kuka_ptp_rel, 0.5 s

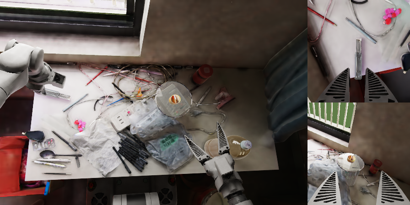R joints -116 -17 21 -165 4 -34 13, 378 -235 250, 88 18 -44, 33 -90 28, 119. L joints -45 38 131 -60 -16 3 -61, 600 390 92, 4 16 -99, -97 26 1, 45. Camera 300 69 1020, 24 -15 -96, -4 -99 15

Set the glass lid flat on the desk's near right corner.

R: PTP_REL {A1 28.05, A2 -19.77, A3 5.85, A4 10.62, A5 13.21, A6 -20.35, A7 19.19}
R: GRIP(69.6)
L: PTP_REL {A1 -0.08, A2 0.05, A3 0.06, A4 -0.13, A5 0.00, A6 0.03, A7 0.01}
L: GRIP(45.9)
